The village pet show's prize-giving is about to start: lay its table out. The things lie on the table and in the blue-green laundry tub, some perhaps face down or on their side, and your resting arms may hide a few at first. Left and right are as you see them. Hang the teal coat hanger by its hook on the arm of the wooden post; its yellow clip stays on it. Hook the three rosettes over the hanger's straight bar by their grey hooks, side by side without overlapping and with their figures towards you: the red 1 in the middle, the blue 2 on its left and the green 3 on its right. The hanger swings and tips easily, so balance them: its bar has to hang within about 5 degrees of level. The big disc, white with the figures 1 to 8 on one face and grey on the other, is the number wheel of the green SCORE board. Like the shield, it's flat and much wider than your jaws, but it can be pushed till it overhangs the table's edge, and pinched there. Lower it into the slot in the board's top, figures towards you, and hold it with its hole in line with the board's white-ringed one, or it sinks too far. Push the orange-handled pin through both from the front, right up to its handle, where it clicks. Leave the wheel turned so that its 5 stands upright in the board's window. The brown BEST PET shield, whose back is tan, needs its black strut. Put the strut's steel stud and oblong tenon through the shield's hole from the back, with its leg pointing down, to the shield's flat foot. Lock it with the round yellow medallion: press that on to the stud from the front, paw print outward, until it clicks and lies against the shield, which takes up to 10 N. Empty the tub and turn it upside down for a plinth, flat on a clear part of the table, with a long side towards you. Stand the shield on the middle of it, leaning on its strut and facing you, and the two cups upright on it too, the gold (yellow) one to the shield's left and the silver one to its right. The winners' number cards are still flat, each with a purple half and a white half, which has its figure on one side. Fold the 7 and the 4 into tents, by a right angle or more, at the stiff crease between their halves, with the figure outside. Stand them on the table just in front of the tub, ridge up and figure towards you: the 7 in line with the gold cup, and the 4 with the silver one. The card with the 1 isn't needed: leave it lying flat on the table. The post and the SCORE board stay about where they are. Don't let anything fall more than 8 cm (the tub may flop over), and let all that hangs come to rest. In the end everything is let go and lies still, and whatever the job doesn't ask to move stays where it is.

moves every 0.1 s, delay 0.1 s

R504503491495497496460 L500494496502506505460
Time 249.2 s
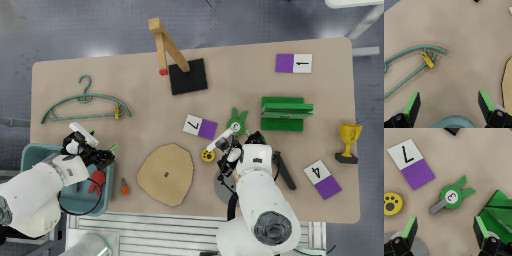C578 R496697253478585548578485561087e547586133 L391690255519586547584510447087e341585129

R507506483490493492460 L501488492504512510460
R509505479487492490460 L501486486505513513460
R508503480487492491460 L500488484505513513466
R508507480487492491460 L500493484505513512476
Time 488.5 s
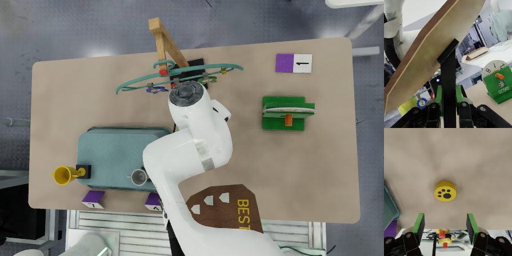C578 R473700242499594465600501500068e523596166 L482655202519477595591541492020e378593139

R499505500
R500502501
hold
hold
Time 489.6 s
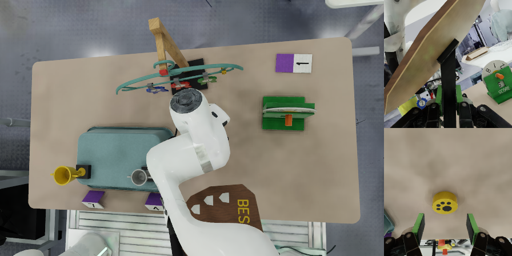C578 R473708241500594466600500500068e522597167 L482655201519477595591541492020e378593139

R500509499
R500512498
R500511499
R499508499
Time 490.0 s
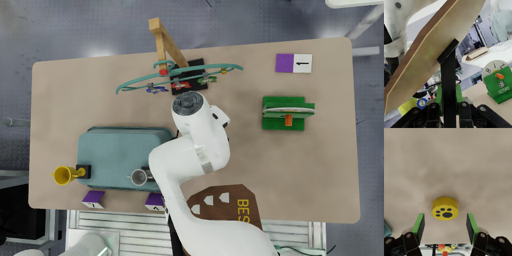C578 R473712240500594466600500500068e521598167 L482655201519477595591541492020e378593139

R500505500
R500506500
R500508500
R499508499
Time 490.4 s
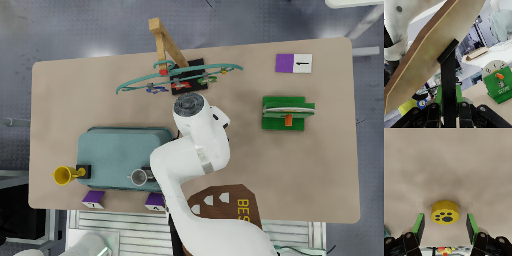C578 R473714240500594466600500500068e520598168 L482655201519477595591541492020e378593139

R499505500
hold
hold
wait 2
R500501500500500500460
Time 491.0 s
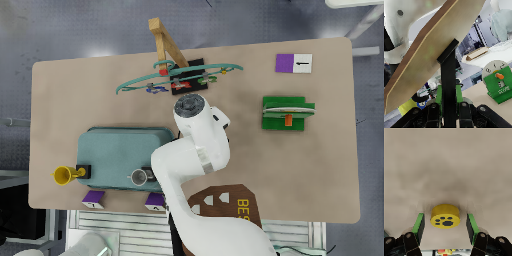C578 R473716240500594466600500500068e520598168 L482655201519477595591541492020e378593139

R500501500500500500460
R500501500500500500460
R500500500500500500460
R500500500500500500460
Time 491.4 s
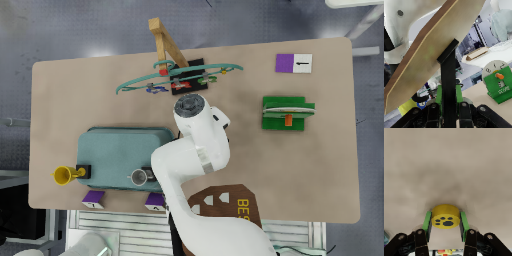C578 R473716240500594466600500500046e520598168 L482655201519477595591541492020e378593139

R500500500500500500460
R500500500500500500460
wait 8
R500490500
R500480500
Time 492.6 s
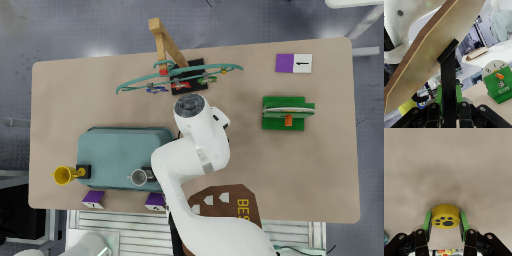C578 R473716240500594466600500500046e520598168 L482655202519477595591541492020e378593139

R501472499
R502472499
R502463500499503497490
R502450501498505494490
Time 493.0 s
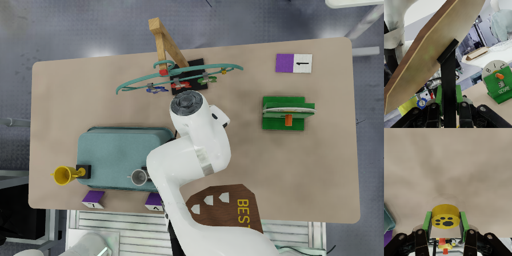C578 R472706240499594466600500499046e523596165 L482655202519477595591541492020e378593139

R502439501498505493490
R503442501498506493490
R503447501498506494490
R503446501498505494490
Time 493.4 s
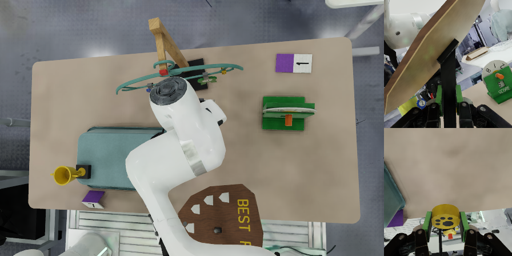C578 R473686240504593464599493491046e525595164 L482655202519477595591541492020e378593139

R504443499498505493490
R504444497498506493490
R503446496498506493490
R504446495499505493490
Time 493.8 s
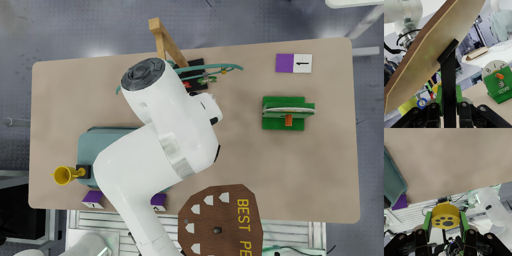C578 R474660240509592461597483482046e525595165 L482655202519477595591541492020e378593139

R504446491499505493490
R505446488499506493490
R506447482498506493490
R506448479498505493490
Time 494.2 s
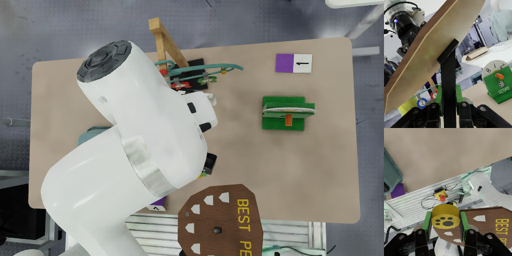C578 R476638235514590459593474475046e523597167 L482655202519477595591541492020e378593139

R506452471499505493490
R508455465500506493490
R509474462500505495490
R510491462499504496490
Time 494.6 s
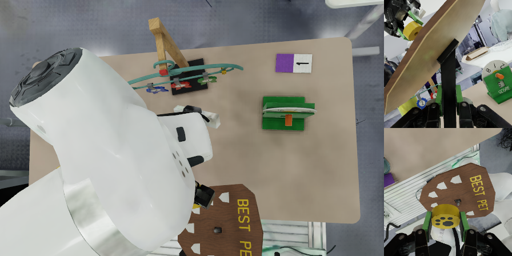C578 R478621225519588457589466469046e522597167 L482655202519477595591541492020e378593139

R510505464499504495490
R507505477500502497490
R504510485501501498490
R504518489500503497490
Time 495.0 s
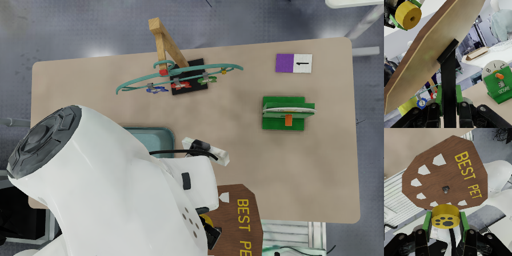C578 R482619211521587455585461465046e531591156 L482655201519477595591541492020e378593139

R503522488500502497490
R503515490501501498490
R503509492501502498490
R503509494
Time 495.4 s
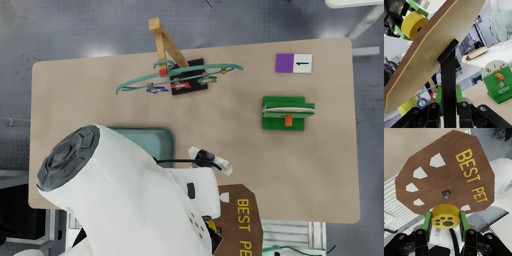C578 R482626207523586455583458463046e535589151 L482655201519477595591541492020e378593139

R502509495
R502506495
R503505497
R504506498
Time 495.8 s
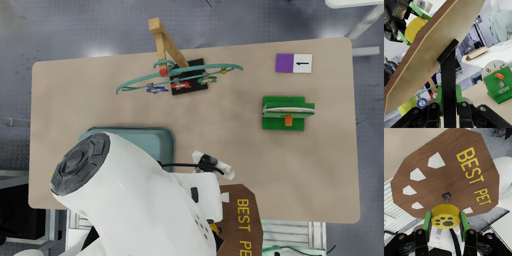C578 R483630205523586454582458462046e537588150 L482655202519477595591541492020e378593139

R505507499
R504504499
R503501499
hold
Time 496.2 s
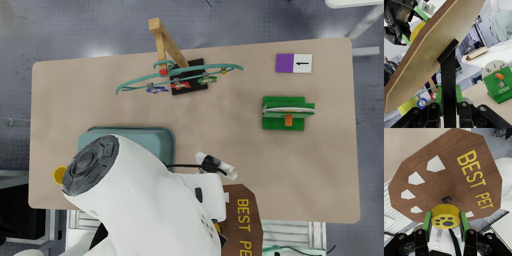C578 R484632205523586454582458462046e539588149 L482655202519477595591541492020e377593139

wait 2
R503502500499501499490
R504505499
R504505500498501499490
R503504500
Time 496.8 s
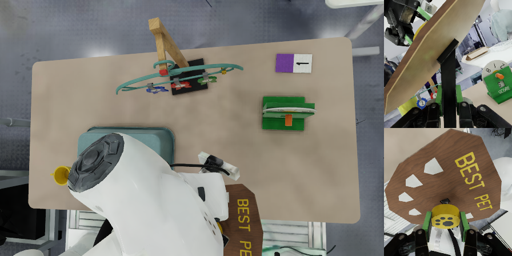C578 R485633205523585453582457462046e539588148 L482655202519477595591541492020e377593139

R504504499499500499490
R503503499
R503504499
R502504500
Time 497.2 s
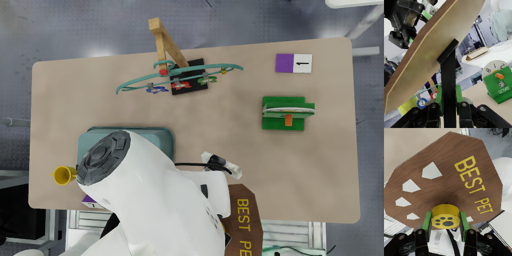C578 R486635204524584452581455462046e539588148 L482655202519477595591541492020e377593139

R503506499
R503506499
R504505499
R504505499
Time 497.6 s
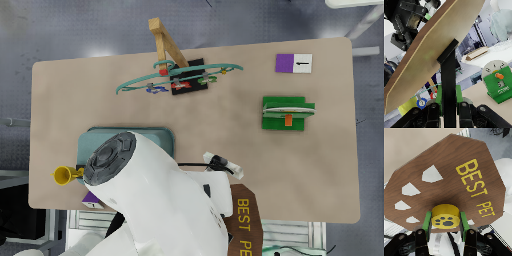C578 R487637204524584452581455462046e540587148 L482655201519477595591541492020e377593139

R505507499
R505508499 L499498501
R504504499
R503502499 L499498501
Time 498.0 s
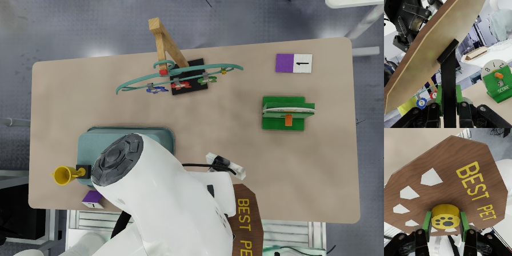C578 R487638204524584452581456462046e541587147 L482655201519477595591541492020e377593139

R502502499 L499498501
R502502499 L499498501
R503502500 L499498501
R503503500
R503503499
R503503499
R502501500499500499517
R502500500499500499517
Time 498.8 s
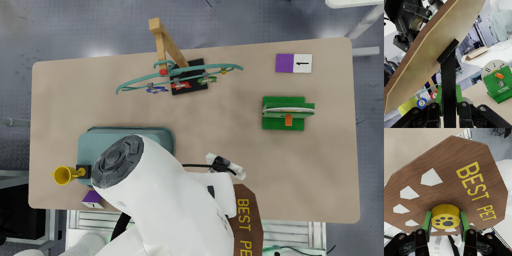C578 R487638204524585453581456462046e542587147 L482655201519477595591541492020e377593139

R502500500499500499517
R501501500499500500510 L502503499
R494487503 L502504498
R488473506 L502503498
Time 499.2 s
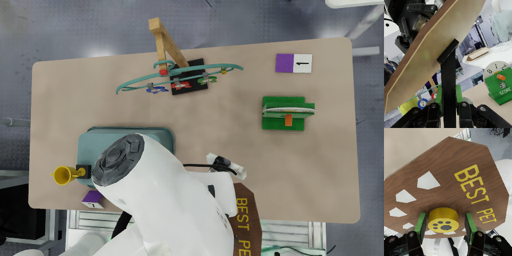C578 R488638204524584452581455462063e541587147 L481654202518476595591540493020e377592139

R488472506 L501502499
R498474504504499505500
R507475502509497511500
R510469499512497515500 L493499500500499497490
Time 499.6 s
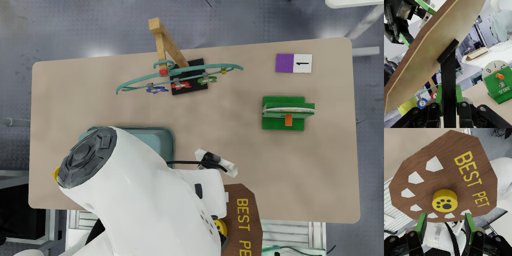C578 R484630206523586453583458463062e537588150 L482654202519477595591541492020e377593139

R507474497511496514500 L486496501500497495490
R499486502511496513500 L479494500501496494490
R497487503511496513500 L479494499501497494490
R498485501511496514500 L479495499501498494490
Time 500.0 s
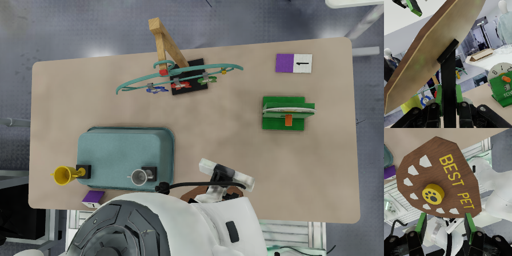C578 R486617207503596472592487463062e551586139 L476653202513475596594534496020e376592139

R497486500511496514500 L480496500500497494490
R492491501511496514500 L480494500501497494490
R490493500511496514500 L480494500501497494490
R490494500510496514500 L479495500501497494490
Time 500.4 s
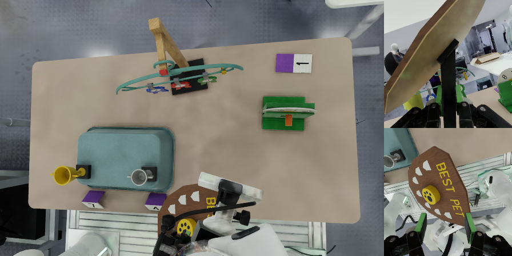C578 R484611207484598487594512468062e562588130 L469651202507472596597526500020e373591138

R489495501510496514500 L479496500500497494490
R486497501511496514500 L480495499501497494490
R485498501511497515500 L480495499501497494490
R485499500510497515500 L479495500501497494490
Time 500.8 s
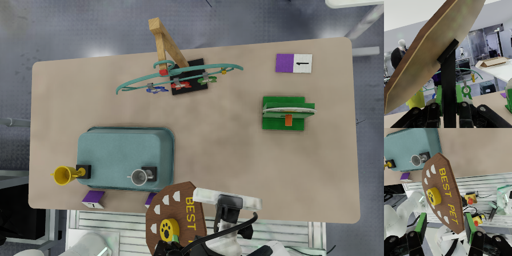C578 R479608208464593501591535478062e572591123 L461649202501471596598518505020e371590137

R485499501510496515500 L480495500501497494490
R485500501510496513500 L481495500501497495490
R487501500509497511500 L484496499500498496490
R490501500507498509500 L487497499500499496490
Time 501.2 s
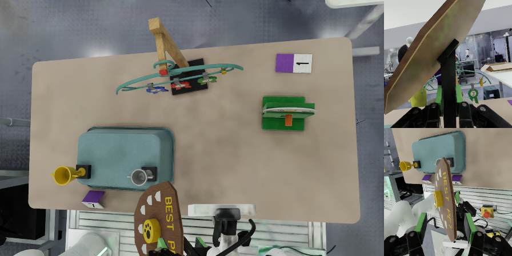C578 R473608209446584511583555489062e580595117 L454647203495469595599510509020e368589137

R494500500503499505500 L491498499
R495500500502498504500 L493499500500499498490
R493499500503498505500 L493499500500498498490
R492500501504498507500 L491498500501498498490
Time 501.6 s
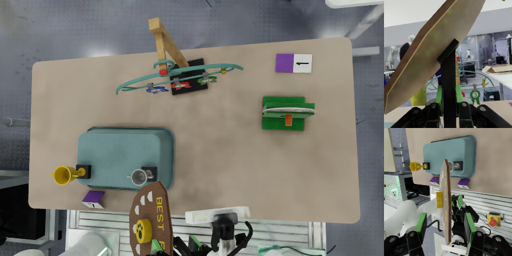C578 R470607209440578515578562495062e584598114 L451646203492469595599506510020e366588137

R494501499504498506500 L491498499501499498490
R494499500504498506500 L491498499500499497490
R496499500502499504500 L493498499
R498501500 L496498499
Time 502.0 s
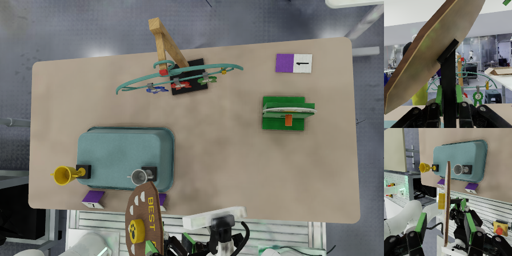C578 R467607209433572518573568500062e587599114 L448645203490469594599503512020e366588136

L498501499
L499501500
hold
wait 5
R495507502499501499462
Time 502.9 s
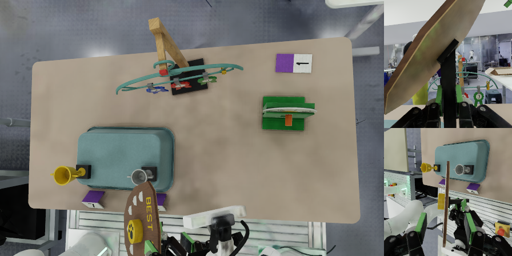C578 R467608209432571518573569500062e587599114 L448645203489469594599503512020e365588136

R490512504498501499462
R487515506498501499465
R490510506498501500475
R494507503499500500485
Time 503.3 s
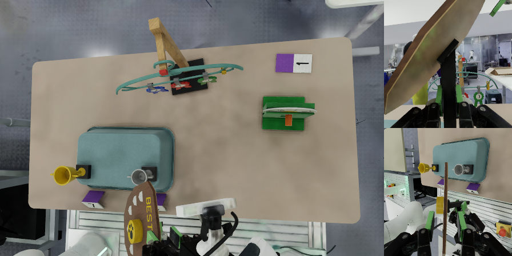C578 R464612210433573516574568498034e585598115 L448645203489469595599503512020e365588136

R495506502500500500495
R493507503
R493507503
R494505502
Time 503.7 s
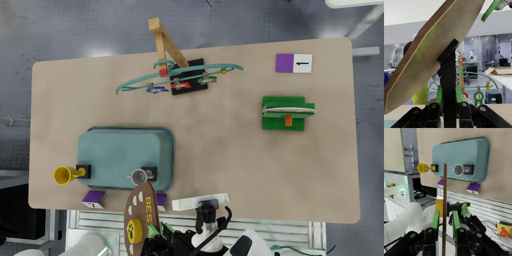C578 R462614211433573516574568498024e584597116 L448645203489469595599503512020e365588136

R495505502
R496504502
R497503501
hold
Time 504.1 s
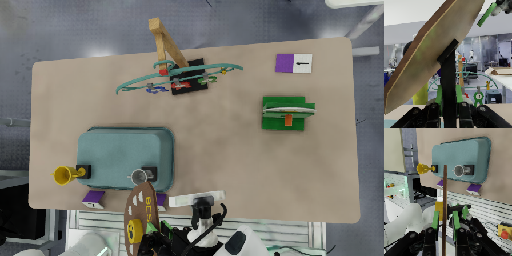C578 R460616211433573516574568498024e584597117 L448645203489469595599503512020e365588136

hold
hold
hold
R500500501500500500476
R500500501500500500476
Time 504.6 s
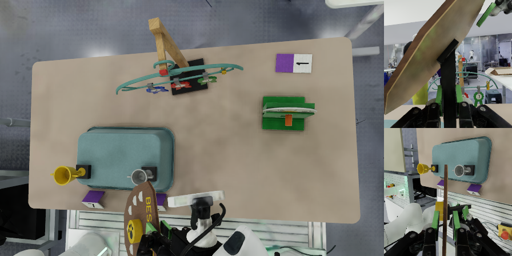C578 R460616211433573516574568498022e583597117 L448645203489469595599503512020e365588136

R500500501500500500480
R500500500500500500490
R500500500500500500493
R500500500500500500493
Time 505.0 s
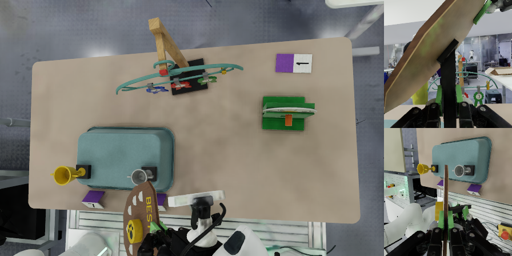C578 R460616212433573516573568498007e583597117 L448645203489469595599503512020e365588136

R500500500500500500493
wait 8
L500500500500500500527
L500500500500500500527
L500500500500500500527
L500501499500500500520
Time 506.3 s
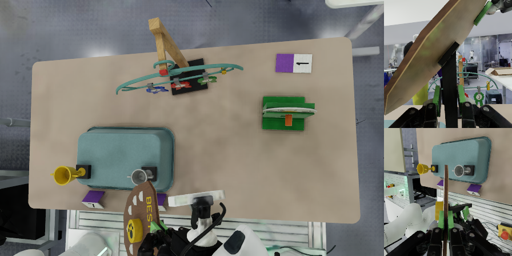C578 R460616212433573516574568498007e583597117 L448645203489469594599502512032e365588136

L500501500500500501512
hold
hold
hold
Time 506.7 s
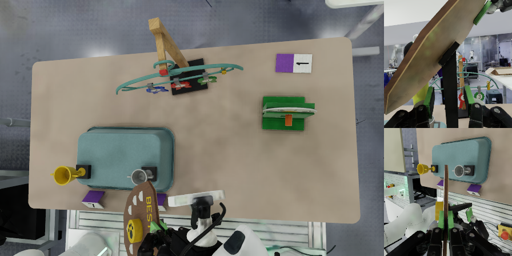C578 R460616212433573516574568498007e583596117 L448645203489469594599503512048e365588136

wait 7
L501503492
L502505485
R494497512503493498493 L501506479
R489495523506485497493 L501506480
R482494532506482497493 L498505482499499499500
